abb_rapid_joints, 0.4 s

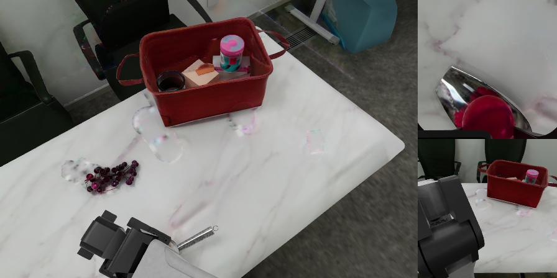R joints 10 95 68 -48 0 0, 303 55 69, 25 5 -97, 17 -99 -1, 68. Camera 170 19 771, 27 -39 -88, -82 -57 0
MoveAbsJ [10.0,94.9,67.6,-47.8,-0.3,0.3], vmax, fine, tool0;
g_MoveTo 68.2;

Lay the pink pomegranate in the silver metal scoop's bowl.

MoveAbsJ [10.1,95.1,67.9,-48.3,-0.1,0.3], vmax, fine, tool0;
g_MoveTo 74.0;
